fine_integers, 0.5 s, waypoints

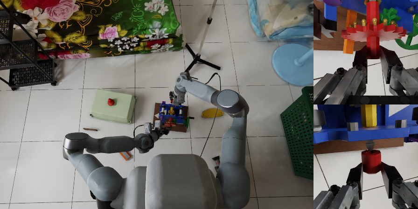R 556 -65 152, 3 15 -99, 10 98 15, 26. L 362 -40 147, 43 -57 -70, -10 -80 59, 17. Camera 59 51 1515, 32 0 -95, 0 -100 0
55551,-6481,15167,1623,31109,2358,2583,36180,-4025,14654,24275,604,5913,1692

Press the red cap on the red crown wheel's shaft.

54392,-6342,15014,1741,31141,2553,1200,36375,-4132,14760,24297,587,5927,256
